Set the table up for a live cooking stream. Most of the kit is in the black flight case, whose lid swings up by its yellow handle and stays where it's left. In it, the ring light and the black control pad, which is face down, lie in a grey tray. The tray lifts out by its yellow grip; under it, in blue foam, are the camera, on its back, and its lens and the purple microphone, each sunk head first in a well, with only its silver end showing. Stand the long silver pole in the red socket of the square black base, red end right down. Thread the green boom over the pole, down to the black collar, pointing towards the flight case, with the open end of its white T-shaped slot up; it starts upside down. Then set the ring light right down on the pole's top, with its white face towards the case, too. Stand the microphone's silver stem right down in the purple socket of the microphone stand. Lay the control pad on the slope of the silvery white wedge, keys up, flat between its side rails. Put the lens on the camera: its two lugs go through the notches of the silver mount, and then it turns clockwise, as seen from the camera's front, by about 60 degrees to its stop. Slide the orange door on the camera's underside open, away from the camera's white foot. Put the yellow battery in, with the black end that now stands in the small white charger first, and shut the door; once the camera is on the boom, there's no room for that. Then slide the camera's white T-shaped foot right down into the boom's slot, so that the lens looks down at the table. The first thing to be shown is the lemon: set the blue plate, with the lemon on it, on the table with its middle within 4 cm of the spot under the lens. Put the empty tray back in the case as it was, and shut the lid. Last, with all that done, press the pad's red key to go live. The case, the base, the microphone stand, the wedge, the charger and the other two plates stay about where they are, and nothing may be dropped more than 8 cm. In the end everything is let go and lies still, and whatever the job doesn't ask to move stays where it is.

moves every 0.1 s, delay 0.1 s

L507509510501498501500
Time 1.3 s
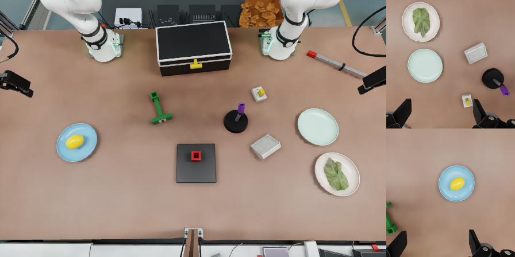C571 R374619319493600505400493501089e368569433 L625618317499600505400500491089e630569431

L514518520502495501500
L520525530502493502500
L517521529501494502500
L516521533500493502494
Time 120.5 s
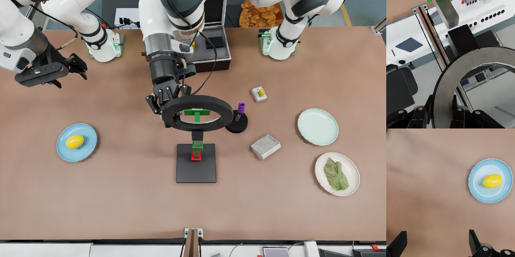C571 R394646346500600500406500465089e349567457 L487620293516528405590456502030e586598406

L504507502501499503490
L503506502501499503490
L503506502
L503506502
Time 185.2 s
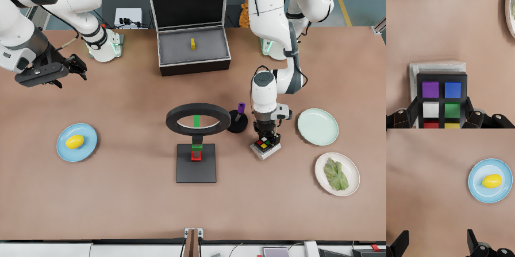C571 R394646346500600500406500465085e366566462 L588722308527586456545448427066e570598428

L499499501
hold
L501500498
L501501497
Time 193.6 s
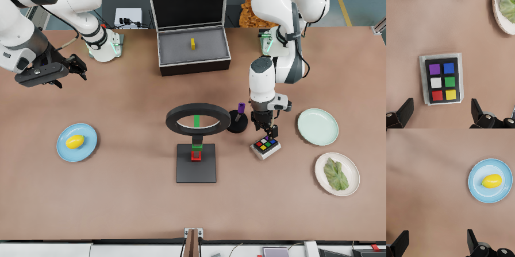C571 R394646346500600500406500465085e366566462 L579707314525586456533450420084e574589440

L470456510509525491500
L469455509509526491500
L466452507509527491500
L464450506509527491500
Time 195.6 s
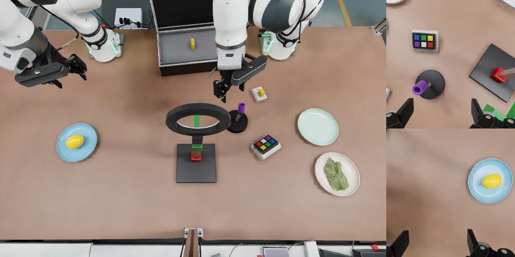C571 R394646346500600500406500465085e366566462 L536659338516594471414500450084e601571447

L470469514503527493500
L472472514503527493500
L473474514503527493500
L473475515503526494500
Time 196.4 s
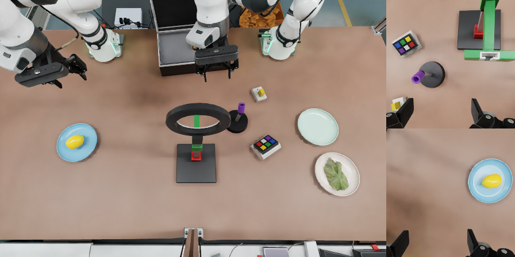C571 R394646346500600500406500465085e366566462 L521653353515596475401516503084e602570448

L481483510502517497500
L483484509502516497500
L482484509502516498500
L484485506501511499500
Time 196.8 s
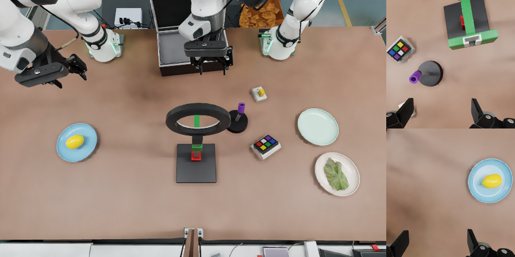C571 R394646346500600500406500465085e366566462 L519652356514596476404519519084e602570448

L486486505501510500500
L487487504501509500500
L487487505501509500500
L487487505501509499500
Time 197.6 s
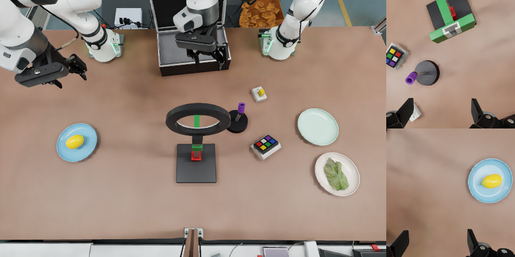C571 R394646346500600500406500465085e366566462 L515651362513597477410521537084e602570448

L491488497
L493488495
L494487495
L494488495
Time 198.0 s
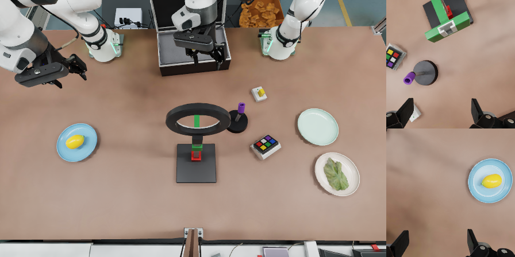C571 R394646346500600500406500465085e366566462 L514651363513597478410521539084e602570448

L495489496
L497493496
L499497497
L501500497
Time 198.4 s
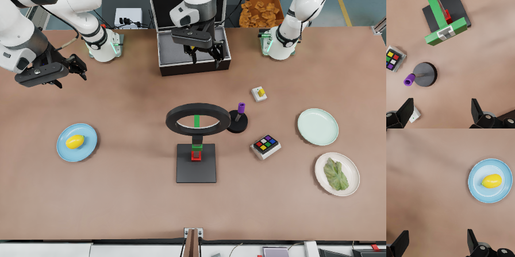C571 R394646346500600500406500465085e366566462 L512648362511597477410520540084e602570448

L501502497
L501502498
L501502499
L500502499
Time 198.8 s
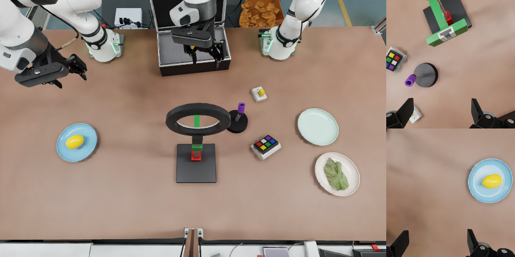C571 R394646346500600500406500465085e366566462 L512647362512596476411521540084e602570448

L500502499
L500502499
L500502499
L500502499
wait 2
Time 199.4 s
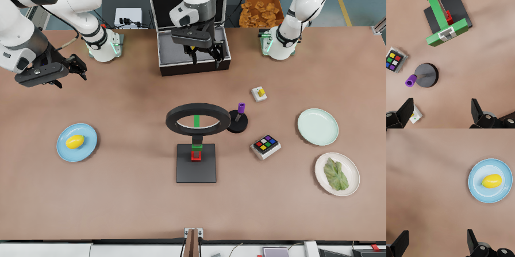C571 R394646346500600500406500465085e366566462 L512648362513596476411521540084e602571448

hold
hold
L494500508502508499500
L489500517504516498500
L484500526505523497492
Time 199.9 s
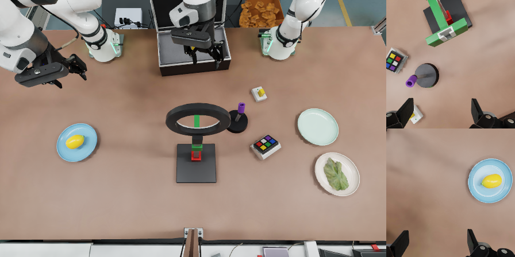C571 R394646346500600500406500465085e366566462 L512648362513596476412522543084e602571448

L482500532506525497492
L482500535507526497487
L484500536507527497495
L485500538508527497491
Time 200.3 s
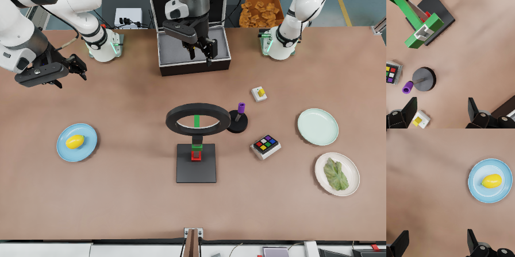C571 R394646346500600500406500465085e366566462 L507649370512596476430525566071e601571449

L486500540509527497495
L488501542509528498491
L488501543510528498495
L489502544510527498492
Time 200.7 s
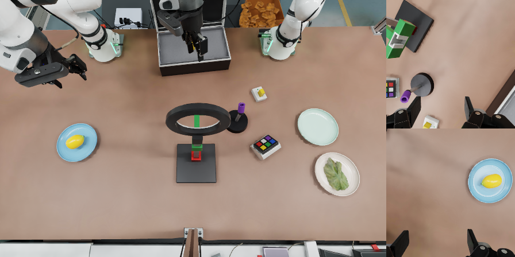C571 R394646346500600500406500465085e366566462 L503650377511597477449526582064e601571450

L491504545510527499500
L492506545510527499492
L493507546511528499495
L494509546511528499491
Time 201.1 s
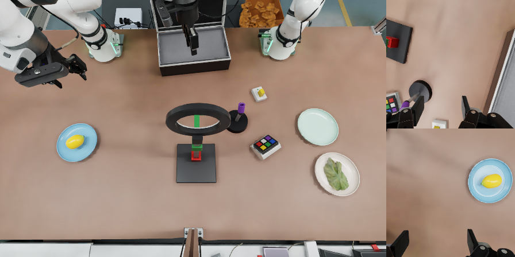C571 R394646346500600500406500465085e366566462 L499652387510597479479522595054e601571451

L495509545510528500495
L496511545509528500491
L496512545509528501500
L496514545509528501500
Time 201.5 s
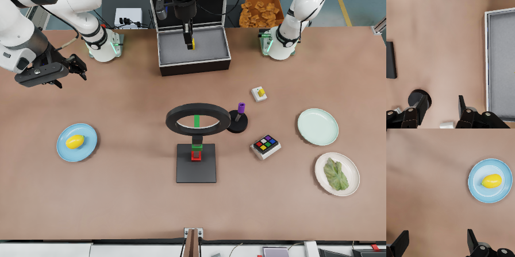C571 R394646346500600500406500465085e366566462 L497655396510598482504518598047e602570452

L497515544509528501500
L498516544509528502500
L498517544509528502500
L500519545510528502500
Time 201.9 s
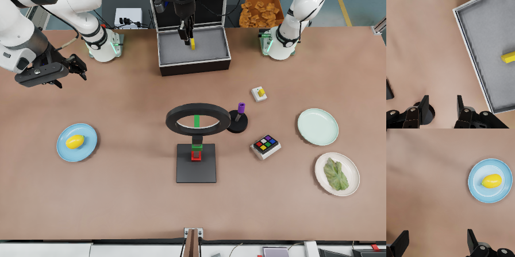C571 R394646346500600500406500465085e366566462 L496660405508598484532513594045e604570452

L501519545510527502500
L503521545509527502500
L504521545509528503500
L505522546509528503500
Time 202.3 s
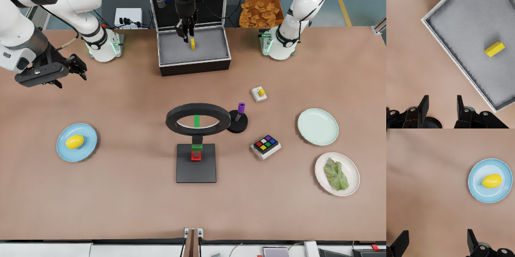C571 R394646346500600500406500465085e366566462 L496667416506599487560507579045e605569453

L506522546509528503500
L507523545509527503500
L507523545509527502500
L508523545509527502500
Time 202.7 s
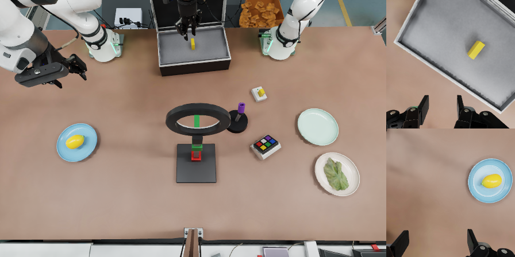C571 R394646346500600500406500465085e366566462 L497675426504599490581503559045e607569453

L507522545508528502500
L507520542508526503500
L506517539508523503500
L506514534508519503500
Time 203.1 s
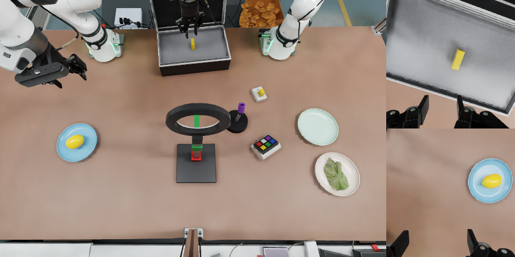C571 R394646346500600500406500465085e366566462 L498682435503600492593500538045e607569454

L505507526507512503500
L504505522506510502500
L503504521506509502500
L503504521506508503500
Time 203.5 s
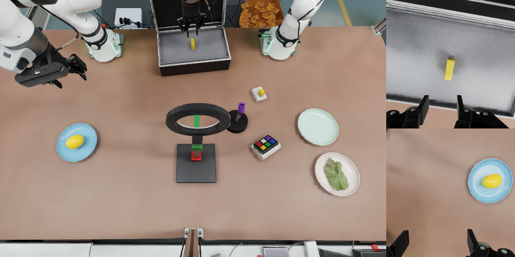C571 R394646346500600500406500465085e366566462 L500686440503600494597499523045e607569455

L502505521506507503500
L502505520505507503500
L502504519505507502500
L502504519505507502500
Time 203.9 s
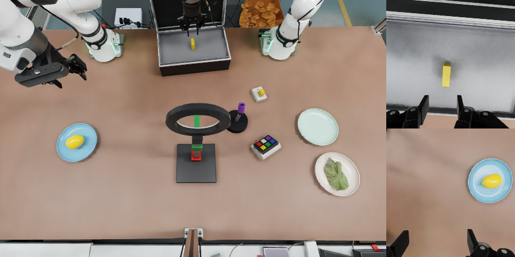C571 R394646346500600500406500465085e366566462 L500688443502600495599499515045e607569455

L501503517505505502500
L501502514505503502500
L500501512505501503500
L500501511504500503500
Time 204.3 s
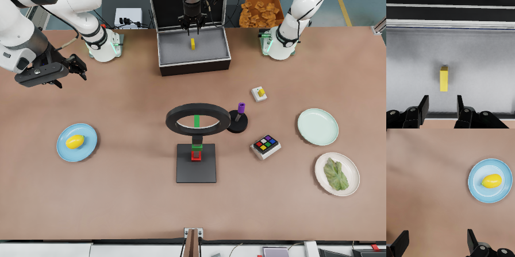C571 R394646346500600500406500465085e366566462 L500689445502600496599498511045e607569456

L500500510504500503500
L500500510504500502500
L501499509504500502500
L501498506
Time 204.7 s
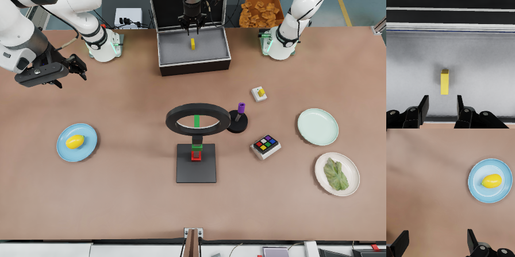C571 R394646346500600500406500465085e366566462 L500689446501600498599499511045e607568456

L502498503
L502497501
L502498500
hold
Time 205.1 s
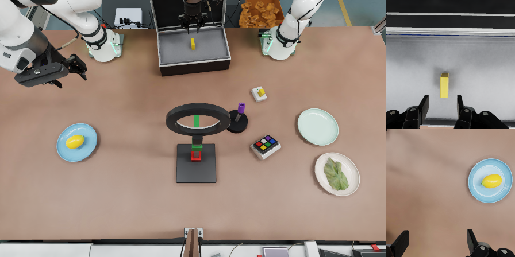C571 R394646346500600500406500465085e366566462 L500689447500600500599500511045e608568455

hold
hold
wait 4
L498516499
L497529499
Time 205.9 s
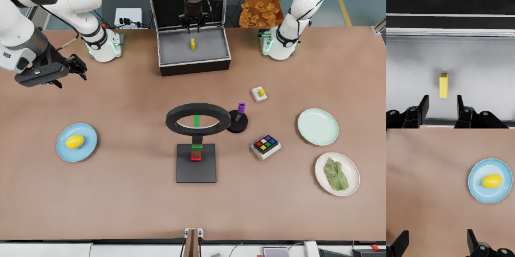C571 R394646346500600500406500465085e366566462 L501689447500600501599500511045e608568455

L496538498500501499500
L496534497
L495532495
L495528495
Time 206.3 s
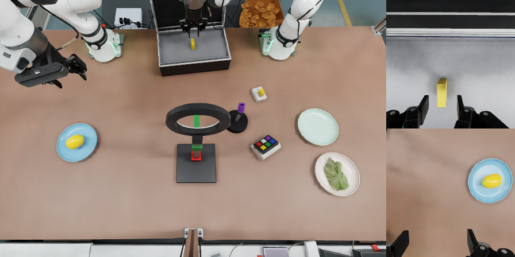C571 R394646346500600500406500465085e366566462 L501698448500600502599500510045e604570457

L496525496
L497522497
L497519498
L498516499
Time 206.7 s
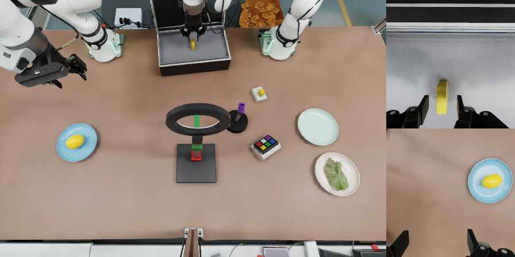C571 R394646346500600500406500465085e366566462 L500703447500600501599500510045e600571460

L498514499
L498514499
L498515498
L498516498
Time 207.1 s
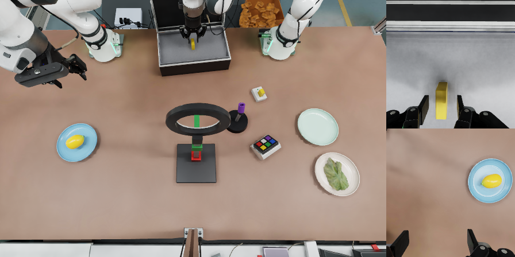C571 R394646346500600500406500465085e366566462 L500705448500600501599500510045e599572461

L498513498
L498511498
L498508497
L498506497
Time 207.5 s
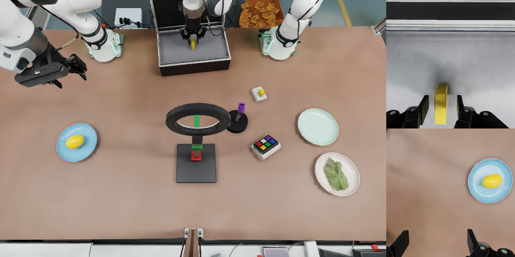C571 R394646346500600500406500465085e366566462 L500708448500600501600500510045e597572462

L498506497
L498506497
L498505497
L498504498
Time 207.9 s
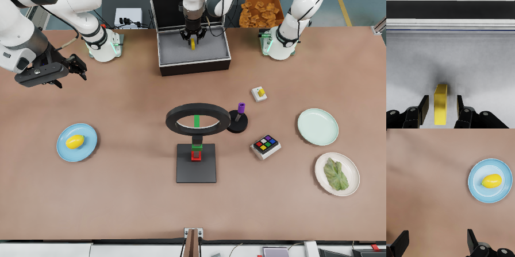C571 R394646346500600500406500465085e366566462 L500709447500600501600500510045e597573462

L497502499
L497500500
L497499500
L498499500
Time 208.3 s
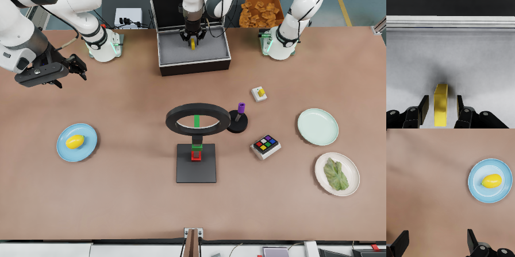C571 R394646346500600500406500465085e366566462 L500709447500600501600500510045e596573462

L500499500
hold
hold
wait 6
L502499500500500499460
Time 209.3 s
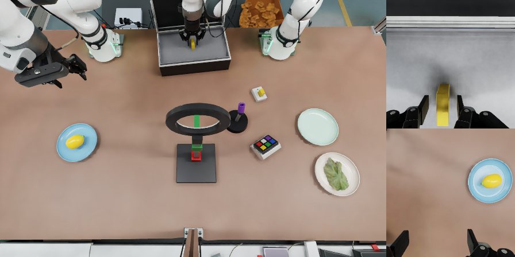C571 R394646346500600500406500465085e366566462 L499709447500600501600500510045e595573462

L502499500500500499460
L501499500500500500460
L500499500500500500472
L500499500500500500483
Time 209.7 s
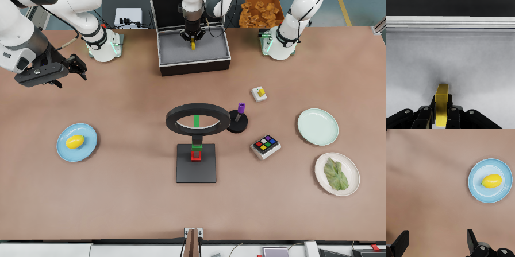C571 R394646346500600500406500465085e366566462 L500709447500600501600499510017e595573462

L500499500500500500483
L500499500500500500483
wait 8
L500489500
L500480500
L499463498
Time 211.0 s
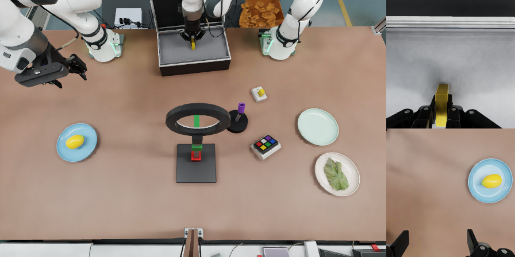C571 R394646346500600500406500465085e366566462 L500709447501600501600499510017e596573462

L499448497
L496453484
L493464472
L492479466
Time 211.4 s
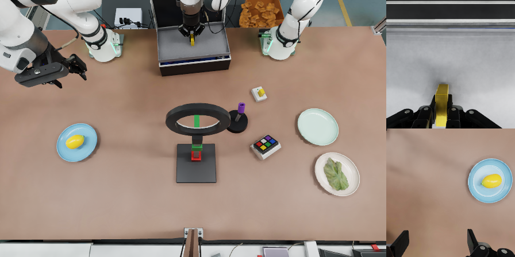C571 R394646346500600500406500465085e366566462 L499698444502600502600498509017e600571459

L490491458
L488497456
L485501453
L485502466
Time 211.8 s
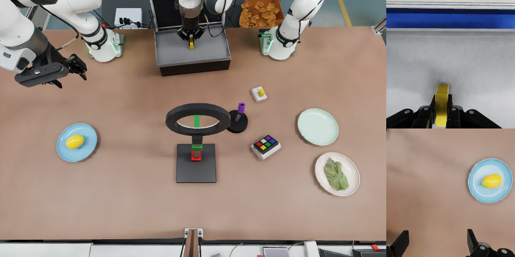C571 R394646346500600500406500465085e366566462 L497694430501600502599499510017e600571456

L483504466
L481504465
L480503459
L483502466e479511494
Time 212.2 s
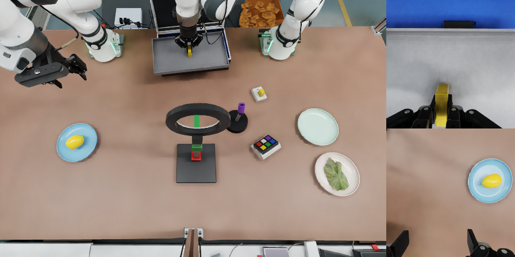C571 R394646346500600500406500465085e366566462 L495695421501600501599499510017e595573456

L483502464e478511492
L482502464
L480502460
L482503469
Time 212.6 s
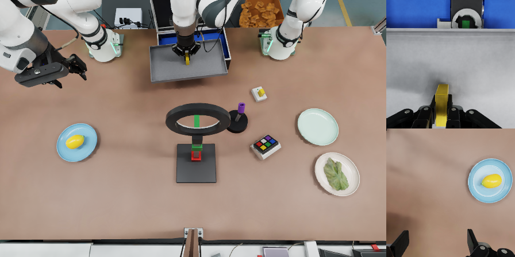C571 R394646346500600500406500465085e366566462 L492695409501600501599499510017e590576454

L482504467
L481505466
L479505460
L482504468
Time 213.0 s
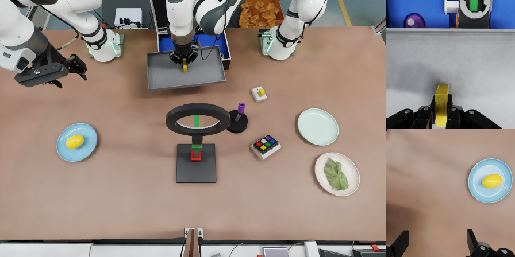C571 R394646346500600500406500465085e366566462 L489695397501600501599499510017e584579451

L481506465
L480508464
L480509462
L482523467e475524480
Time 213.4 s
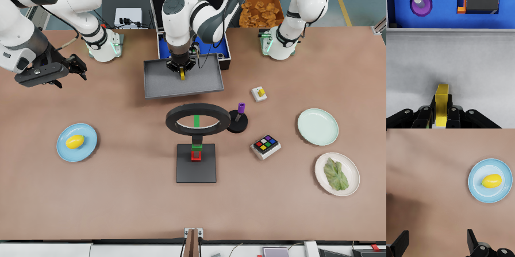C571 R394646346500600500406500465085e366566462 L486696387501600501599499510017e579583448

L484536475e475526481
L486539485
L487545491
L487547495
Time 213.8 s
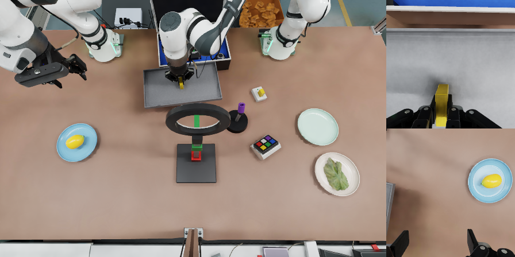C571 R394646346500600500406500465085e366566462 L485704380503600502599497510017e573589443

L487547497
L489545497
L490540497
L491533496
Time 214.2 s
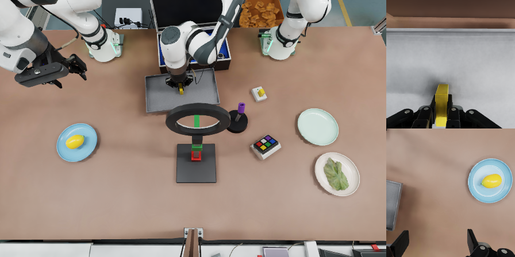C571 R394646346500600500406500465085e366566462 L484717380503600502599497510017e568595442

L491527496499500503490
L491520496499500503490
L491517496499500503490e496508491
L492514497499500503490e497507491
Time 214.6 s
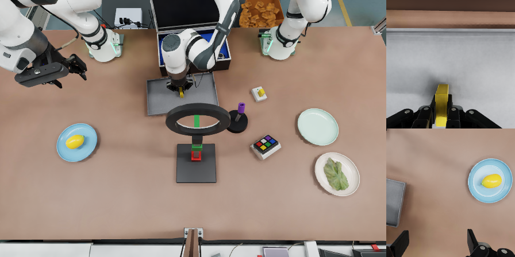C571 R394646346500600500406500465085e366566462 L484725380503600501599497510017e565598441

L493514496
L495513495
L495511495
L495512495
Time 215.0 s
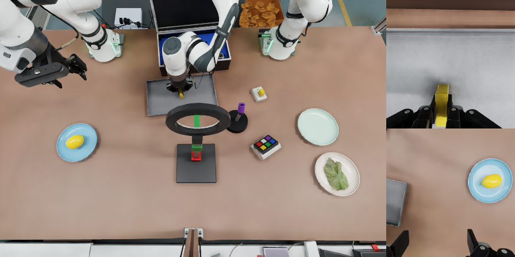C571 R394646346500600500406500465085e366566462 L483728380502600502599498510017e565600440

L494512496
L494511496
L494509496
L494507496
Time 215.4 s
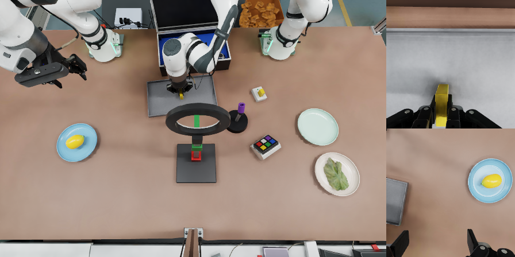C571 R394646346500600500406500465085e366566462 L483729380502600502599497510017e564600440

L494505496
L495505496
L496504496
L498503497
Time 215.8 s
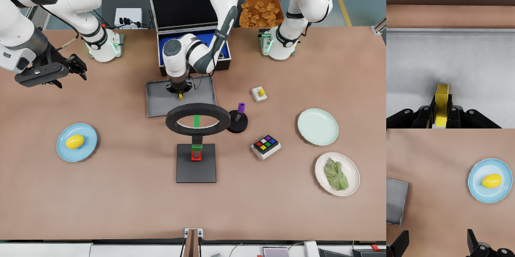C571 R394646346500600500406500465085e366566462 L482730380501600501599499510017e564601439

L499502498
hold
hold
hold
L500500500500501500528
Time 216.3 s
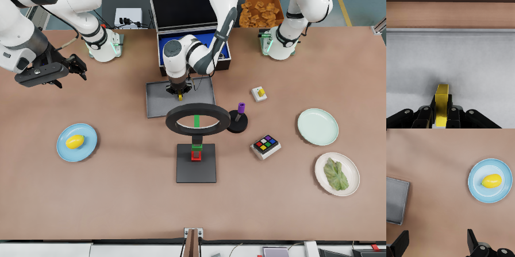C571 R394646346500600500406500465085e366566462 L482731379500600501599500510017e564601439

L500500500500501500528
L501500500500501500528
L502501500500500499519
L504502501500500499506
